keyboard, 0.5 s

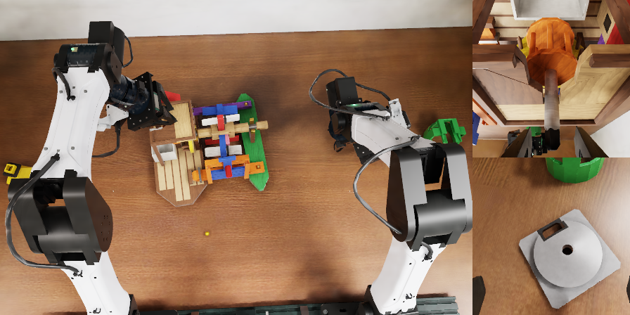R 345 851 400, 67 71 21, 25 6 -97, 94. L -139 725 389, 50 86 11, -18 -2 98, 30. Camera 914, 0 93 37, 100 0 0

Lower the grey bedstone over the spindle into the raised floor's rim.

R> d15 f14 w3
